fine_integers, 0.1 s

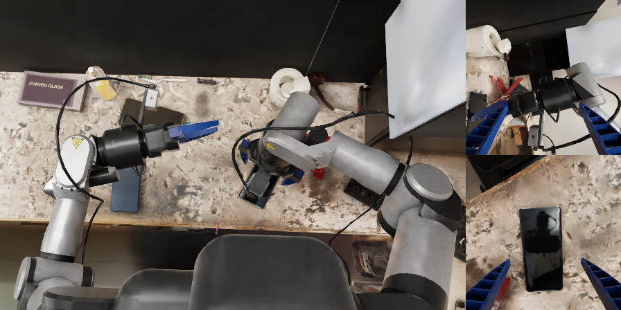R 311 -68 54, -17 11 -98, 47 88 2, 101. L 370 60 232, 26 -97 -3, -12 -6 99, 101. Camera 133 9 1164, 19 1 -98, 3 -100 0
31128,-6812,5421,-7099,-28557,-957,10150,36975,6033,23231,16049,1001,3060,10149

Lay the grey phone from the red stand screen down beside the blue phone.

31905,-7598,5518,-6674,-28992,-599,10198,36964,6030,23243,16058,998,3060,10220
